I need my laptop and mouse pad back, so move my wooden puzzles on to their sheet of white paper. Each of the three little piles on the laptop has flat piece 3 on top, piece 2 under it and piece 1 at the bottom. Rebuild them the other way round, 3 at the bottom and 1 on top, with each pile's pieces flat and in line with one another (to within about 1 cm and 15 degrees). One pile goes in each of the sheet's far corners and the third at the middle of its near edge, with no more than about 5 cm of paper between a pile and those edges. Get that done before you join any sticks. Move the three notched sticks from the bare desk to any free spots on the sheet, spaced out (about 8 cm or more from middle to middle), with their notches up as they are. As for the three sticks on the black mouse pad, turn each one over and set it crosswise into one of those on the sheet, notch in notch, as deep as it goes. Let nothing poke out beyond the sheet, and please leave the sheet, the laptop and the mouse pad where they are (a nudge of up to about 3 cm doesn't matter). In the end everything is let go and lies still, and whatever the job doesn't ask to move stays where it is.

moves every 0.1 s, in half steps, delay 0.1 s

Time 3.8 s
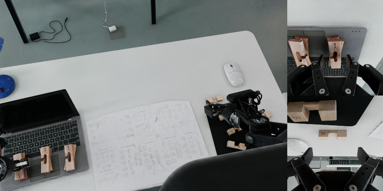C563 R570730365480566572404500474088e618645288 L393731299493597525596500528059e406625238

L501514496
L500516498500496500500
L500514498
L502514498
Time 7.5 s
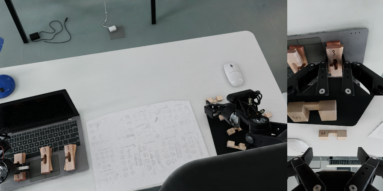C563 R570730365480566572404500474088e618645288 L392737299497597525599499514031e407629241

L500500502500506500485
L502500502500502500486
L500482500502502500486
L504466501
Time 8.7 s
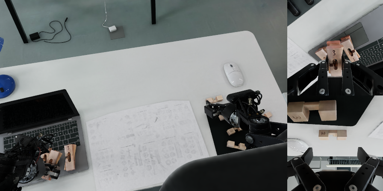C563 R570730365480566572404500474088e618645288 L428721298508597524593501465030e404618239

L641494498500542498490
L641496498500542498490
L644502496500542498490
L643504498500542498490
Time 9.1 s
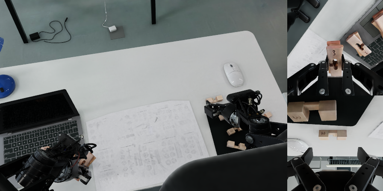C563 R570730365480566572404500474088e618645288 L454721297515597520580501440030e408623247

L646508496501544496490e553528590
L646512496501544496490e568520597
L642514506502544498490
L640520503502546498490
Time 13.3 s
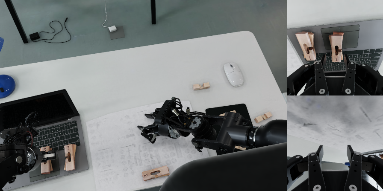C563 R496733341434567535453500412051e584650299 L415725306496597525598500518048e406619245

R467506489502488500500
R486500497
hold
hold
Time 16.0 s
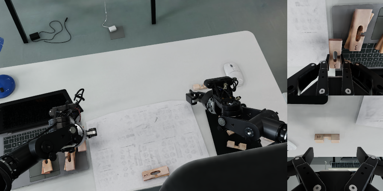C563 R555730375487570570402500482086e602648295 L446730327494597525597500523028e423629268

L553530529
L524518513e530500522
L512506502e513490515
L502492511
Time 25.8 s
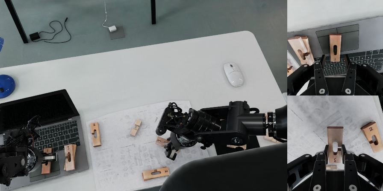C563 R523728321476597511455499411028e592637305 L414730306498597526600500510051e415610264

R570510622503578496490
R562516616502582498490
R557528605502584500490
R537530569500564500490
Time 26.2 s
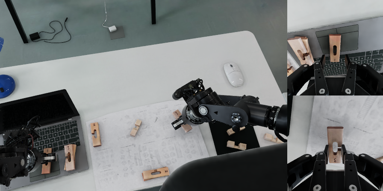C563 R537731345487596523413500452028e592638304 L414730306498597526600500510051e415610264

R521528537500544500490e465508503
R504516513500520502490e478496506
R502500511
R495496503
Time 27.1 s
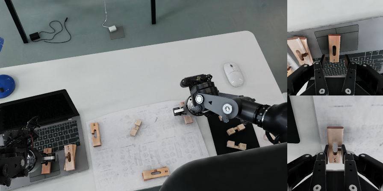C563 R541736353493596526403500477028e587640304 L414732307498597526600500510051e415611264

R501522496 L505534497
R500512498498500500520e487494504 L504518499500500500464
R501506496498500500520e491488506 L504508499500500500464
R499498504502498498515 L502502500500500500475
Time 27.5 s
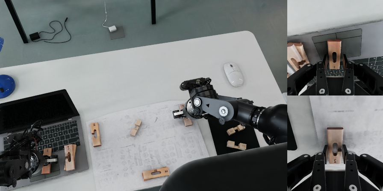C563 R541740352494597525403500477038e584641304 L414737306498597526600500509034e417616265

L502502500498500500488
R497480495500494500500 L502502500500500500488
R494462491500486500500 L502500502500500500488
R474448456500454500506 L502486500
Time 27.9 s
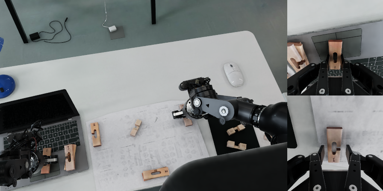C563 R541738351493597525404500473046e585639305 L414737306498597526600500509028e417616265

R455444420500424500506 L502470500
R442456391500412502500e520438514 L525450519502498500490
R443466389500414500500e499446514 L548440534502494500490
R440476384500414500500 L584448558502494498490
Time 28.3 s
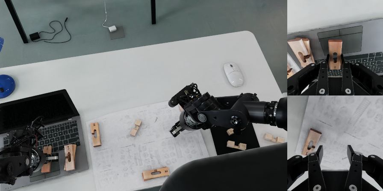C563 R531729334481597518430500428052e590629307 L417731308497597525599500511028e417611266

R434484381500414500500 L598460569500494500490
R435498375500410500500 L613480569500496500490
R432504378500406500500 L613492567500496500490
R452510411498428500500 L609510565500494500490
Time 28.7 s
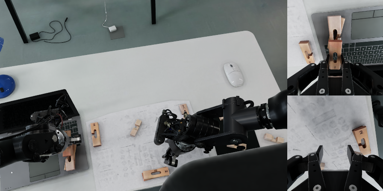C563 R518727310474596504487500401052e583624309 L436724320495597525598500518028e424609273

R468514445498450500500 L608520564500496500490
R488510479500476500500 L578530540500498500490
R495502493500492500500 L551532520500498500490
L519522506
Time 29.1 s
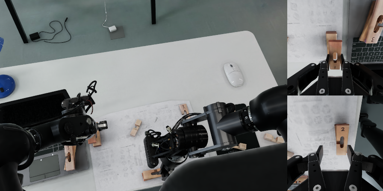C563 R513729300474596495517499401052e574623309 L453728331494597525598500522028e436615281

Re506508499 L510508502
Re506508499
hold
hold
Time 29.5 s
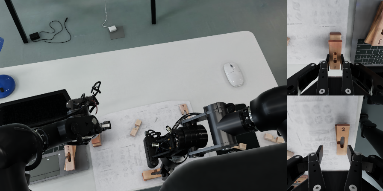C563 R513728300474596495518500402052e574624309 L455730331494597525598500522028e438618282

hold
hold
hold
hold
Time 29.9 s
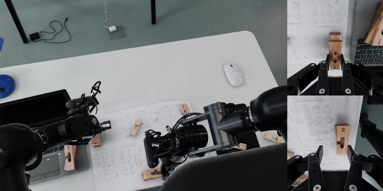C563 R513729300474597495518500402052e574624309 L455730332494597525597500522028e438618282

hold
R493500484 L500514500
R490502469 L498526500
R490528467 L501526496
R494552478 L499520496
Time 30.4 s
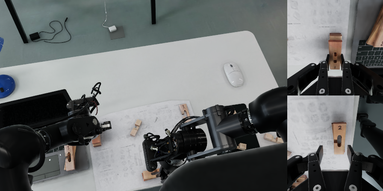C563 R511730297474596495517500402052e574627308 L455733332494597525597500523028e439620282

R500550490 L500512498500502500520
R500534492 L498506500500502500520
R499516496500500500463e505524495 L498502500500500500516e509494506
R499506496500500500463e511518496 Le511492506
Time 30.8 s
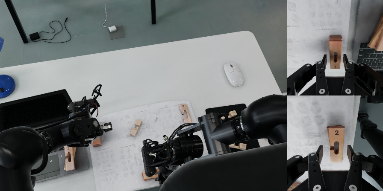C563 R511737296474597496518500402046e572631307 L455735331495597525597500522045e439621282

R499502496500500500475 L500476502
R500502498500500500488 L496456497
R502500498500500500488 L462444464500500500505
R502500498500500500488 L434438434500500500505
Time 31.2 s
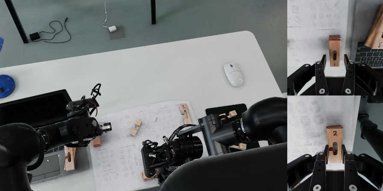C563 R511737296474596496517500402028e573633307 L454728328495597525598499521048e436615281

R500484498 L408460410
R500468500 L404478407
R513462535500530500490e546496503 L427504424e456478463
R531466569502560500490e571508500 L453516450e479496482
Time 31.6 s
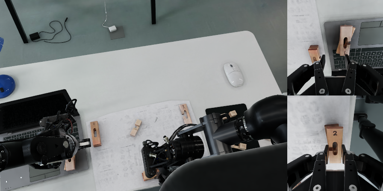C563 R511734296474597496514500401028e576632307 L439724313495597525598500520051e425606274

R555478594500576500490 L480512476
R562484606500578500490 L491508486
R564492617500578500490 L497502495
R565496615500574500490e536494495 L497502495
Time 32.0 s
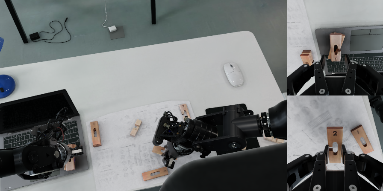C563 R521729315476597509462500407028e588634306 L435725309495597525598500521051e422606272

R564500617502574500490e519494498 L497502495
R564500621504574499490 L497502495
R560508616502578498490
R558516607500580500490
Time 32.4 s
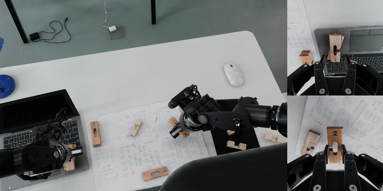C563 R536730342486597522415500447028e592635305 L435726308495597525598500522051e422606272

R537518573500560500490
R520516543500540500490e466500506
R503510515500520500490e476492507
R499498514
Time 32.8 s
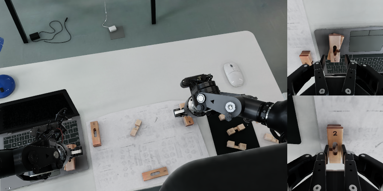C563 R541733351494597524403500476028e588637305 L435726308495597525598500522051e422606272

R495496503
hold
hold
R500498502
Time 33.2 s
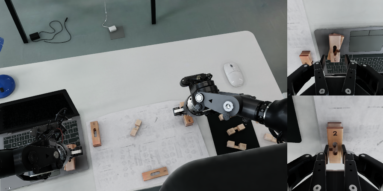C563 R541733352494597526403500477028e587637305 L435726308495597525598500522051e422606272

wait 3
R500512502
R502524502
R501526496
R499522494
R497514495500498502520e489492504
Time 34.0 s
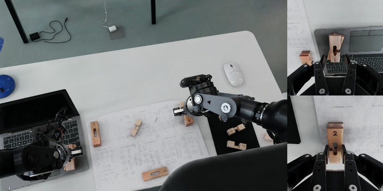C563 R541736353495596526403501477028e585638305 L435726308495597525598500522051e422606272

R497508495500498502520e489486506
R499498504500498500515
R496498501
R495482495500494500500
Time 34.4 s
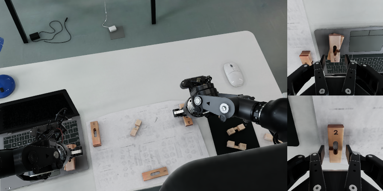C563 R541737353494597525403500476046e584636306 L435726308495597525598500522051e422606272

R492466490500488500500
R472458456502450500506
R453460419502416500506
R439472386498406500500e506446511
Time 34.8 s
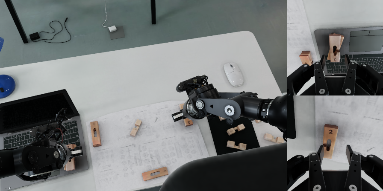C563 R537731346487596524412500452050e587631307 L435726308495597525598500522051e422606272

R438478384498408500500e485454511
R432486380498406500500
R430494378498406500500
R433504376498404500500
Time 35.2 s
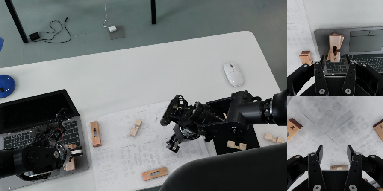C563 R524728322475596510462500408052e584623309 L435726308495597525598500522051e422606272

R432512378500402500500
R452516413500424500500
R470516445498448498500
R489510482500476498500
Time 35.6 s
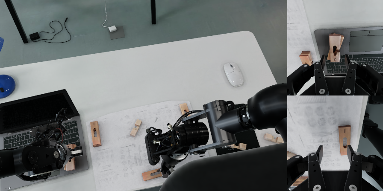C563 R513730302474596494521500402052e572622309 L435726308495597525598500522051e422606272

R495502493500492500500e498510498
R502502500e508508500
hold
hold
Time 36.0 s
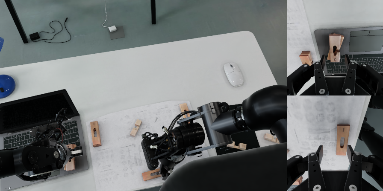C563 R512731300475596493528500404052e570622308 L435726308495597525598500522051e422606272

hold
hold
R495502485
R490502469
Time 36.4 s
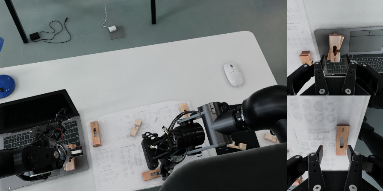C563 R512731300475596493528500404052e569623308 L435726308495597525598500522051e422606272

R488526469
R492552480
R500548492e500552490
R500532492e508542491
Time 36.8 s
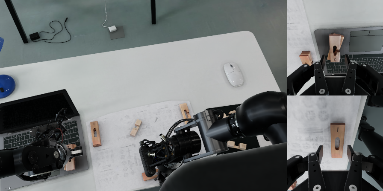C563 R510737296475596493528500404052e568628307 L435726308495597525598500522051e422606272

R499516496498504500463
R500506498500502500463
R498500498500500500475
R498500498500500500488
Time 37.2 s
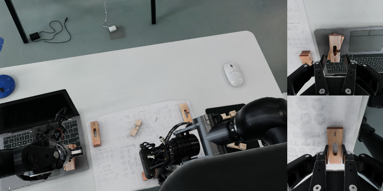C563 R510740296475597493527500404028e569632306 L435726308495597525598500522051e422606272

R498500500500500500488
R498500500500500500488
R498482500
R500466500
R515456538502534502490e555490509
R535454572502566500490e586500507
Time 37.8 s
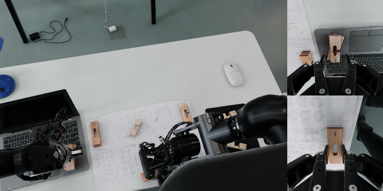C563 R510736296475596493523499403028e571631307 L435726308495597525598500522051e422606272

R558464597500580500490
R564472609500580500490
R571484616500582498490
R569488616500580500490
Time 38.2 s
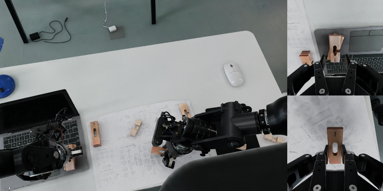C563 R521728318475596510462500408028e587631307 L435726308495597525598500522051e422606272

R569494616500580500490
R568498618502580498490e513498498
R565506613502582498490e494500501
R563510614502584498490
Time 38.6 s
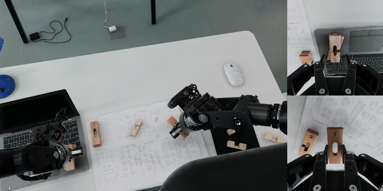C563 R533728338483597520421499439028e592633306 L435726308495597525598500522051e422606272

R541512580502564500490
R524516542500544500490
R505512513498520500490e479498504
R501504504e487490505
